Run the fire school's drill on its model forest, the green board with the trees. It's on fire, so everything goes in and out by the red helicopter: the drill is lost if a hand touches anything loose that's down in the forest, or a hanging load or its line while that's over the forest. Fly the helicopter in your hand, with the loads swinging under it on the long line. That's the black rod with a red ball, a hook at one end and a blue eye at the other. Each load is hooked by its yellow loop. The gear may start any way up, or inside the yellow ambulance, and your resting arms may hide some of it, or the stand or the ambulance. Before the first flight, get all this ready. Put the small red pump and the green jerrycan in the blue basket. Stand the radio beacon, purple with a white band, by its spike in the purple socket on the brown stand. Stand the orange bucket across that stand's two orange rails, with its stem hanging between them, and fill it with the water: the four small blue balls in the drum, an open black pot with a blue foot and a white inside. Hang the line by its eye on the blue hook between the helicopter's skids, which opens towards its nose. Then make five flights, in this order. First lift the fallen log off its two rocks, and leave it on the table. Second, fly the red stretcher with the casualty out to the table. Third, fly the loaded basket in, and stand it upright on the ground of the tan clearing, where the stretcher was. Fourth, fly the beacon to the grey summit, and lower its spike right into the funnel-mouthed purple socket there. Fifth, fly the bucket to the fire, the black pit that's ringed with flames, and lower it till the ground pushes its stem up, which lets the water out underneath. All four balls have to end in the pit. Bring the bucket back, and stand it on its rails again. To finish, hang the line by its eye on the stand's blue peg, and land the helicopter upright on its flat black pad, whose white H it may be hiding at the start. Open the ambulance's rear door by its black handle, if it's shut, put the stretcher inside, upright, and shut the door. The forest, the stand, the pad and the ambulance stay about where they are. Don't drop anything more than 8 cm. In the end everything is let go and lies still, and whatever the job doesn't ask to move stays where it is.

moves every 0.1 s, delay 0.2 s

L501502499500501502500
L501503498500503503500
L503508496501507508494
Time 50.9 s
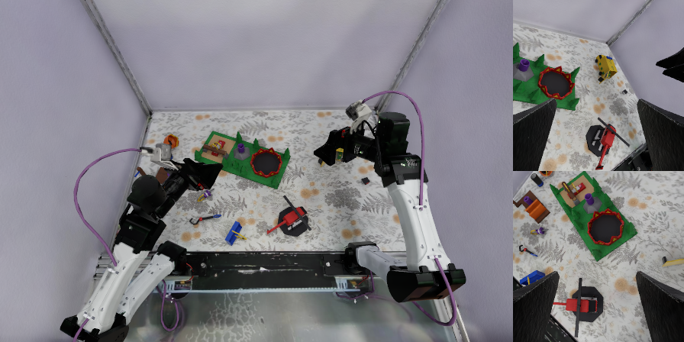C560 R553663364438540567578527556089 L470659347553502585570442458090

L505512493501510512494
L507517490502514517490
L509519487502517520494
L509518486503519522490
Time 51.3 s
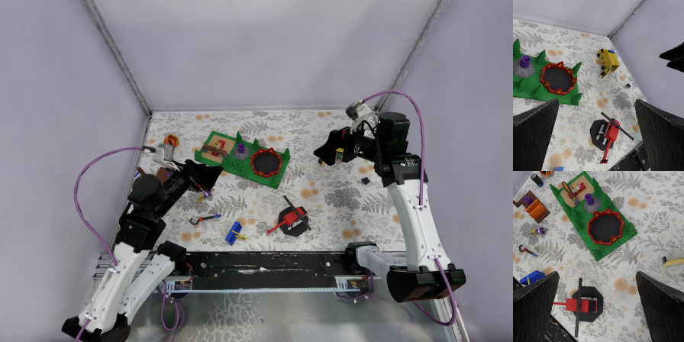C560 R553663364438540567578527556089 L471663346558507581572447454083

L509516485503520522494
L508512484505521522490
L508507482506521521494
L507507482507521521490
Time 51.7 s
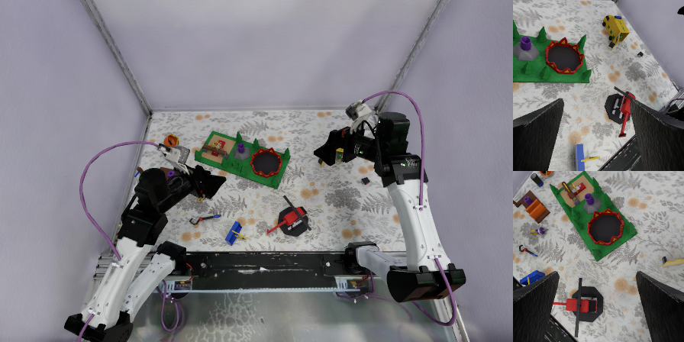C560 R553663364438540567578527556089 L473673343567523570573461444072

L507507483506521521494
L508509483506521521490
L509510482505522520494
L508510482505522520490
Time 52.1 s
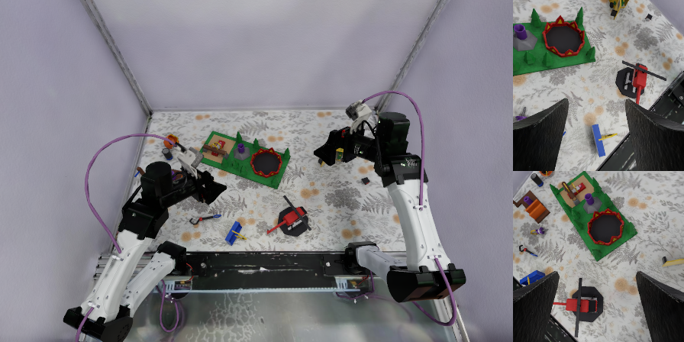C560 R553663364438540567578527556089 L474679340572537559569476431061

L506510483505521520494
L506509484506521520490
L505509485506521520494
L503510487506520520490
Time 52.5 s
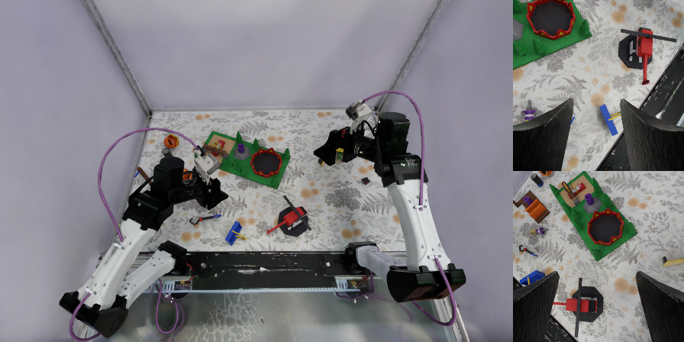C560 R553663364438540567578527556089 L477685335573553543557488418050

L502509488506519520494
L502510488506518520491
L502510489506518520495
L502509490506518519493
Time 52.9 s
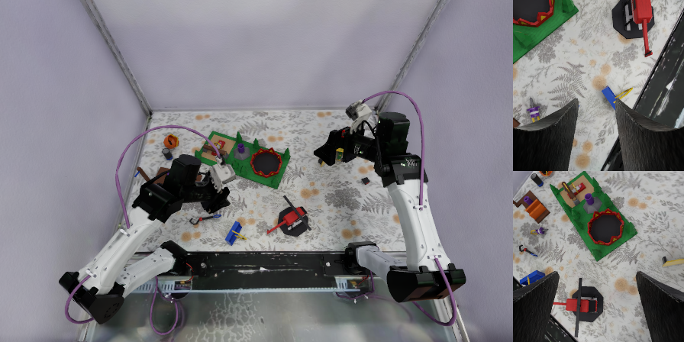C560 R553663364438540567578527556089 L479692331568568529541498409039

L501509492506517519500
L501510491505517519495
L501510491505517519500
L502509492505518519500
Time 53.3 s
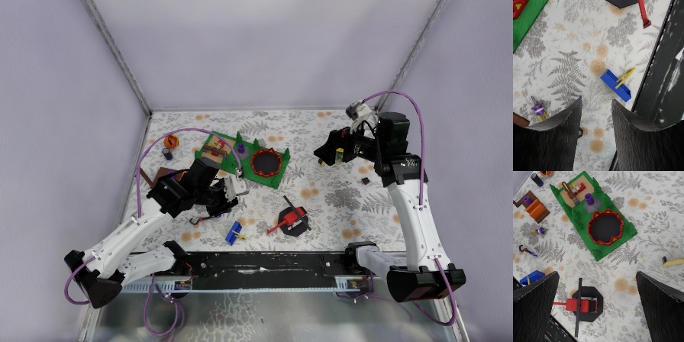C560 R553663364438540567578527556089 L480699327557580518522506403032

L502509492505518519500
L502509492505518519500
L501509492504517519500
L501509493504517519500
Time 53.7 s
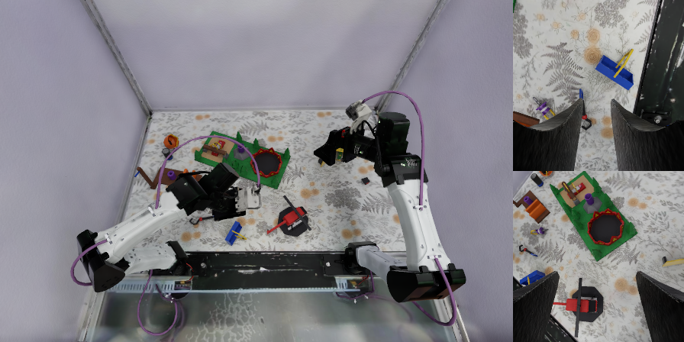C560 R553663364438540567578527556089 L481705324542590510502510400031

L501509493504517519500
L502509492504518519500
L501509492503518519500
L502509493503517519500
